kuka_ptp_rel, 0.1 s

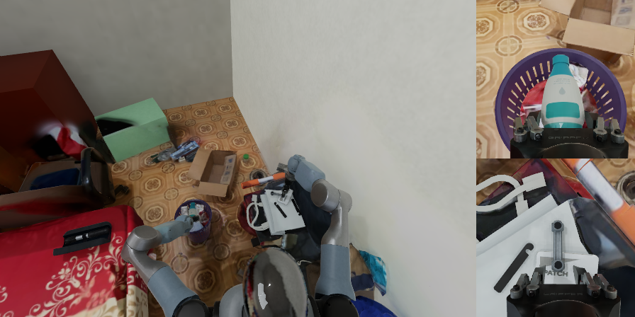R joints -133 -76 52 47 85 -26 -53, 660 -235 528, 5 7 -100, 89 -46 1, 44. L joints 156 47 -76 -72 -126 4 -19, 616 359 342, 53 3 -85, 6 -100 0, 67. Camera -67 77 1722, 65 -3 -76, -5 -100 -1

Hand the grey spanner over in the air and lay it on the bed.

R: PTP_REL {A1 -1.09, A2 -0.36, A3 -0.09, A4 -1.19, A5 -0.14, A6 0.48, A7 -0.58}
R: GRIP(43.6)
L: PTP_REL {A1 1.72, A2 1.15, A3 -0.08, A4 2.04, A5 -0.10, A6 -0.57, A7 0.82}
L: GRIP(46.9)
